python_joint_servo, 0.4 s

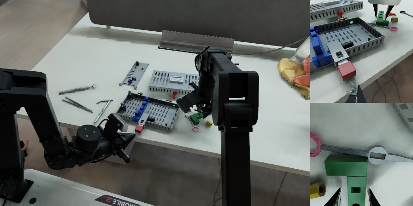R joints 17 135 117 -70 0 -115, 445 -159 19, 0 0 -100, 72 69 0, 29. L joints -56 106 14 73 -21 -6, 261 45 27, 80 -51 -30, -53 -85 1, 0. Camera -213 -181 690, 68 21 -70, 30 -95 0
right.servo_j([0.293, 2.357, 2.044, -1.221, 0.007, -2.016])
right.gripper.move(0.029)
left.servo_j([-0.978, 1.841, 0.249, 1.267, -0.374, -0.099])
left.gripper.move(0.000)

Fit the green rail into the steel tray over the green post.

right.servo_j([0.294, 2.364, 2.034, -1.206, -0.001, -2.018])
right.gripper.move(0.026)
